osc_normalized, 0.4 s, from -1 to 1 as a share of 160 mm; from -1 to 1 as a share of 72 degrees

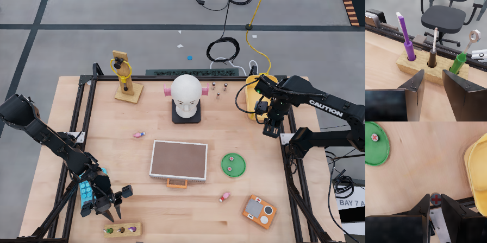R 82 -340 122, -9 4 -99, 94 -34 -10, 15. L -261 234 78, -73 -34 -60, -42 91 -1, 23. Camera -308 -17 1031, 40 2 -91, 1 -100 -1

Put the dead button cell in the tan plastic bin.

[0.300, -0.024, -0.024, 0.065, -0.010, 0.082, 1.00, 0.000, 0.000, 0.000, 0.000, 0.000, 0.000, 0.42]
